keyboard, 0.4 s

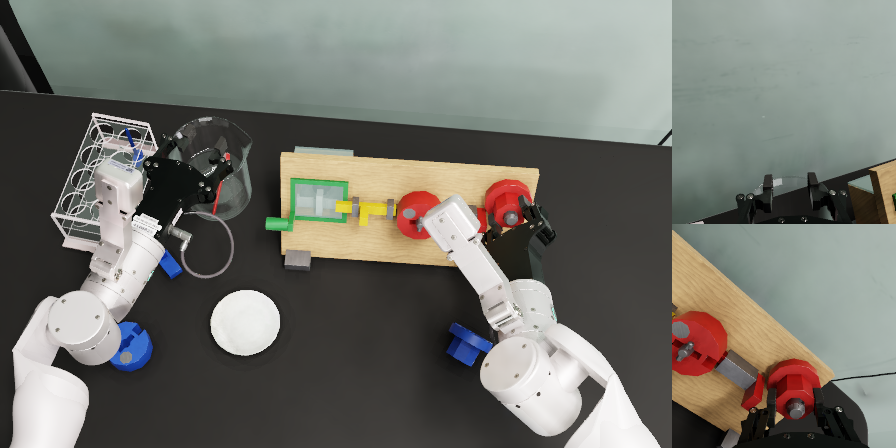R 202 874 436, 7 43 90, 74 -63 24, 34. L -159 861 527, 42 0 91, 91 0 -42, 35. Camera 1007, 0 90 44, 100 0 0

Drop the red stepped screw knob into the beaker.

R> s1 k2 q15 l31 x2
